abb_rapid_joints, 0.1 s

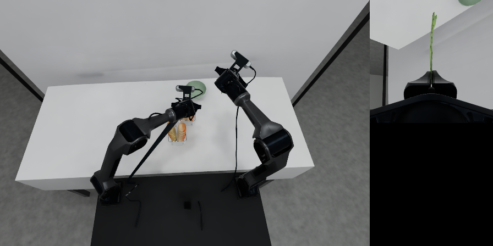R joints 20 91 -84 -42 61 75, 411 -257 394, 67 -34 -66, 57 81 16, 0. L joints -53 126 -99 41 49 -68, 403 -51 198, 63 -2 -78, 10 99 6, 1. Camera -190 -13 1071, 48 -3 -87, -5 -100 1
T_ROB_R: MoveAbsJ [19.6,90.6,-84.3,-42.0,60.8,75.5], vmax, fine, tool0;
T_ROB_R: g_MoveTo 0.5;
T_ROB_L: MoveAbsJ [-53.4,126.5,-99.1,41.0,49.4,-68.3], vmax, fine, tool0;
T_ROB_L: g_MoveTo 0.7;

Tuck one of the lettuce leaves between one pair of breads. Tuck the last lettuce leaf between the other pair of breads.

T_ROB_R: g_MoveTo 0.0;
T_ROB_L: MoveAbsJ [-53.3,129.1,-96.2,44.5,44.8,-73.3], vmax, fine, tool0;
T_ROB_L: g_MoveTo 0.0;
